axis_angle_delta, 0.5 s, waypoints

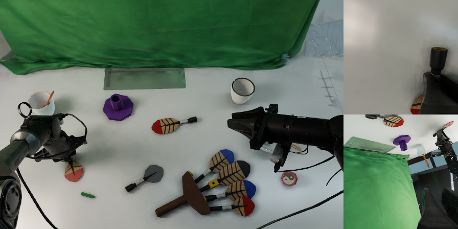R 336 -147 249, 40 81 -43, -81 53 26, 19. L 347 312 16, 6 2 -100, 39 -92 1, 13. Camera 12 15 824, 51 -2 -86, -1 -100 2

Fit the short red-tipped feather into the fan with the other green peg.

right position: 0.9 1.1 -0.2; rotation: 0.70 0.71 0.00 3.0; gripper: 1.9
left position: 0.4 -0.7 2.8; rotation: -0.49 -0.55 0.68 1.9; gripper: 0.0
